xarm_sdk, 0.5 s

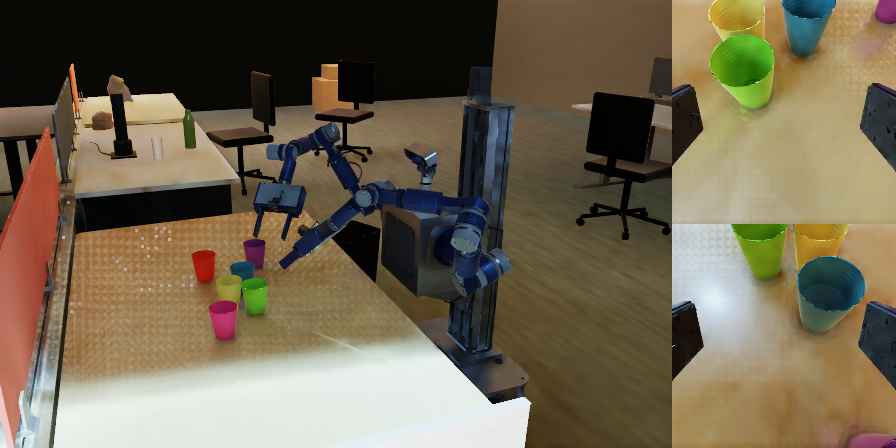R 570 -60 166, 43 57 -70, 80 -61 0, 86. L 557 161 172, 49 -53 -69, -74 -68 0, 86. Base. Camera 989 1695 854, -32 -88 -34, -94 34 0
right.set_servo_cartesian([570.0, -59.8, 166.0, -179.6, -45.6, 52.4])
right.set_gripper_position(850)
left.set_servo_cartesian([557.3, 160.6, 172.3, -179.6, -46.2, -47.7])
left.set_gripper_position(850)
base.move(0.0, 0.0, 0.0)

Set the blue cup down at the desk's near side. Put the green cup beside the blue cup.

right.set_servo_cartesian([570.1, -59.9, 165.9, -179.6, -45.6, 52.4])
left.set_servo_cartesian([557.2, 160.5, 172.4, -179.6, -46.3, -47.8])
base.move(25.5, 0.5, -0.2)
